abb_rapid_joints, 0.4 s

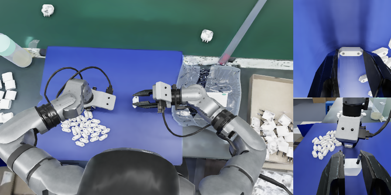R joints -46 -42 58 8 48 -12 48, 235 35 118, -8 98 -18, 100 8 -1, 21. L joints -55 70 -68 -17 5 42 -66, 231 192 13, -4 0 -100, -99 12 4, 29. Camera 105 -4 725, 22 1 -97, 6 -100 0
T_ROB_R: MoveAbsJ [-45.8,-42.3,57.7,7.6,48.4,-11.5,48.0], vmax, fine, tool0;
T_ROB_R: g_MoveTo 21.1;
T_ROB_L: MoveAbsJ [-55.0,70.1,-68.3,-17.1,4.5,42.3,-65.6], vmax, fine, tool0;
T_ROB_L: g_MoveTo 29.4;

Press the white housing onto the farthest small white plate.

T_ROB_R: g_MoveTo 10.2;
T_ROB_L: MoveAbsJ [-55.2,69.6,-68.1,-16.2,5.5,41.6,-64.7], vmax, fine, tool0;
T_ROB_L: g_MoveTo 41.6;
